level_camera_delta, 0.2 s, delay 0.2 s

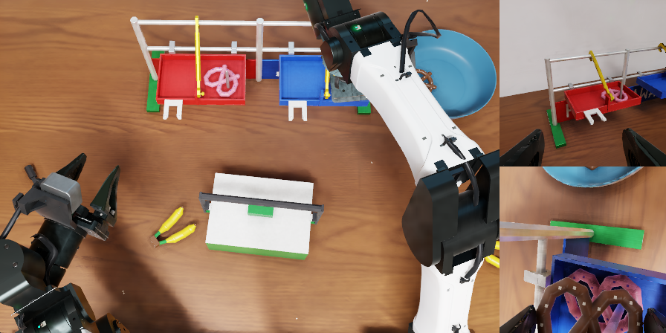R 179 748 444, 28 87 40, 8 39 -92, 66. L -223 662 231, 36 4 93, 93 0 -36, 51. Camera 901, -1 94 33, 100 1 0

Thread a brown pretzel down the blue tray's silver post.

R499499500501500500515 L500500500500500500501
